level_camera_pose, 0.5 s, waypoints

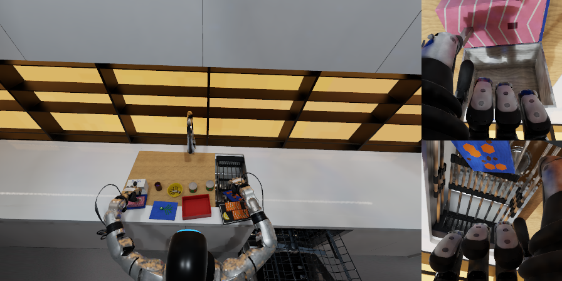R 147 846 455, -17 99 -4, 16 -1 -99, 52, tips -10 -63 143, -9 -130 145, 3 -82 91, 19 -84 92, 32 -91 84. L -374 894 428, 29 96 1, -8 2 100, 20, tips -2 85 137, -1 120 139, 6 89 85, 19 95 84, 32 100 78. Camera 963, 2 71 71, 100 -3 0
R537712364483599496516499401052t500500500i500500500m500500500r500500500l500500500 L406724357529596501492502600020t500500500i500500500m500500500r500500500l500500500

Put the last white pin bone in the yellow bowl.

R537712364483599496516499401054t500499500i500501500 L406725357529596500491502600025t500501500i500499500
